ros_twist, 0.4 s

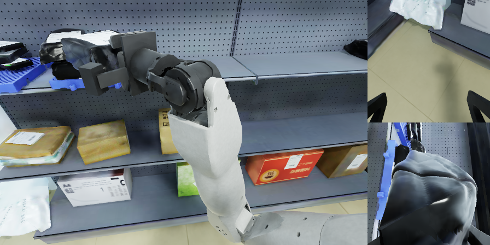R 548 -161 163, 100 4 0, 0 0 100, 51. L 596 282 -472, 78 8 -62, -1 -99 -14, 90. Base. Head -44 37. Camera 176 7 274, 58 -55 -60, -69 -72 0

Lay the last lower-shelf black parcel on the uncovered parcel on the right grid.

right_twist: {linear: {x: 0.014, y: -0.010, z: -0.004}, angular: {x: 0.00, y: 0.01, z: -0.08}}
right_gripper: {position: 0.011}
left_twist: {linear: {x: 0.000, y: 0.000, z: 0.000}, angular: {x: 0.00, y: 0.00, z: 0.00}}
left_gripper: {position: 0.090}
cmd_vel: {linear: {x: 0.000, y: 0.000}, angular: {z: 0.000}}
head: {pan: 0.00, tilt: 0.00}
